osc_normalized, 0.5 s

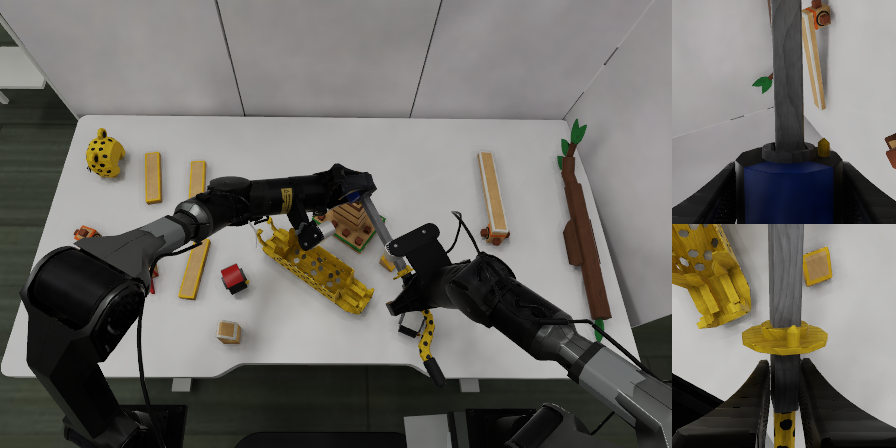R 226 -137 161, 29 19 -94, 50 -87 -2, 15. L 386 -43 201, 32 -88 -34, 7 38 -92, 52. Camera 4 -2 856, 43 -1 -90, 2 -100 2

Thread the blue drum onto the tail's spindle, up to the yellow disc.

[0.000, 0.000, 0.000, 0.000, 0.000, 0.000, 1.00, -0.068, -0.038, -0.018, 0.000, 0.000, 0.000, 0.77]
